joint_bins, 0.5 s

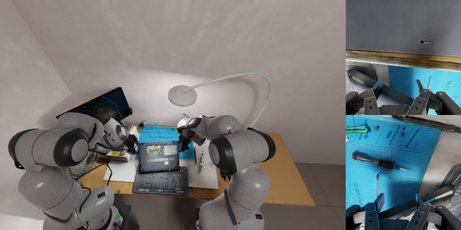R joints 1 16 14 -136 40 145 58, 460 -110 71, -10 41 -91, -98 -22 1, 66. L joints 32 9 -38 -148 -40 150 -64, 427 199 72, -2 -41 -91, 100 4 -4, 70. Camera -84 -49 1086, 65 0 -76, 4 -100 3

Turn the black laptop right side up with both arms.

115 137 125 142 124 96 93 191 142 133 132 135 134 98 165 203
